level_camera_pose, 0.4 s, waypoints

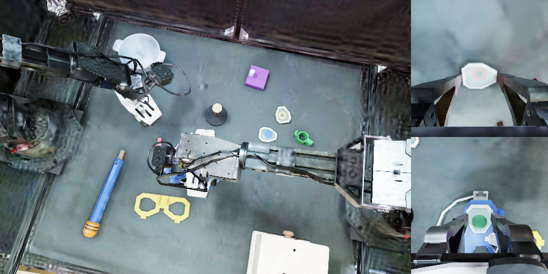R 20 661 97, 21 98 -3, -14 0 -99, 33. L -174 711 262, 0 100 0, 70 0 -72, 49. Camera 727, 1 96 27, 100 -1 0
R505665274521598497486500401033 L456678316500600500570500428049

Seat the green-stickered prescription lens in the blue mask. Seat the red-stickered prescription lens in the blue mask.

R506668274524597496486500401000 L456678316500600500570500428007
